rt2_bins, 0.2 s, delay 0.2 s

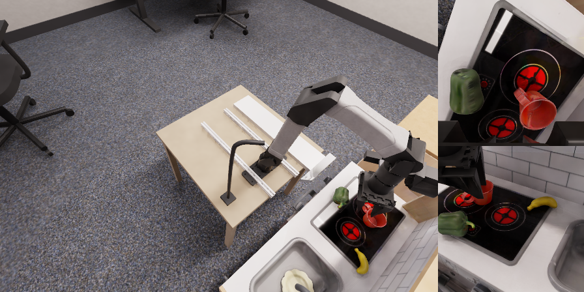R 339 68 72, 14 5 -99, 88 46 14, 36. Camera 222 -416 743, -44 35 -83, 62 78 0

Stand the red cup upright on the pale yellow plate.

0 128 128 128 128 128 128 132
